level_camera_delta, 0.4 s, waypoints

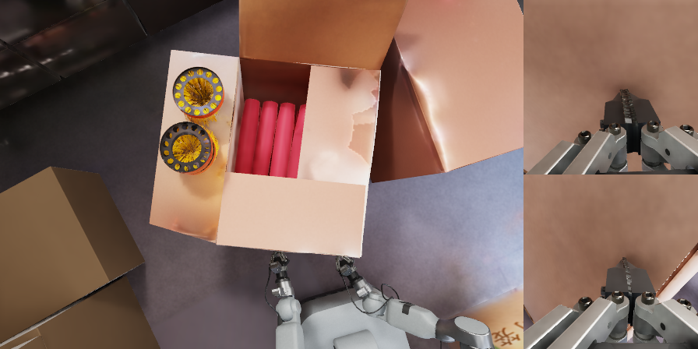R 331 1378 -223, -48 34 81, 75 -32 58, 0. L 64 1370 -200, -16 38 91, 86 -39 32, 0. Camera 1794, 0 100 8, 100 0 0

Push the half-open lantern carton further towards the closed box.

R520493525503505499500 L522479521505502499500
